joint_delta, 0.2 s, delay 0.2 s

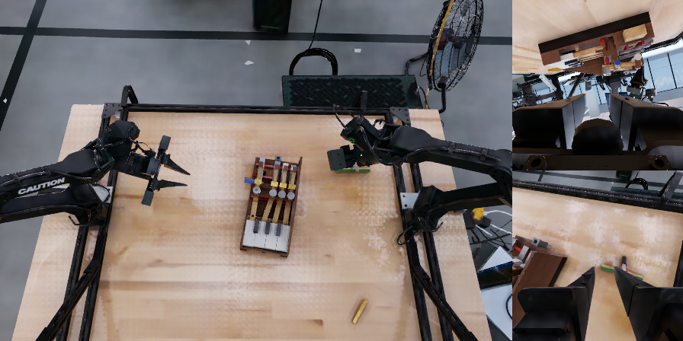R joints -27 67 43 -43 13 42, 157 -252 112, 40 23 -89, 31 -95 -10, 27. L joints 39 47 16 0 43 37, 61 192 149, -13 -92 -36, 94 -23 25, 23. Camera -321 20 1040, 42 -1 -91, 1 -100 2

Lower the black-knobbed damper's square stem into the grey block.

R490540539358518658499 L523384512334514541499
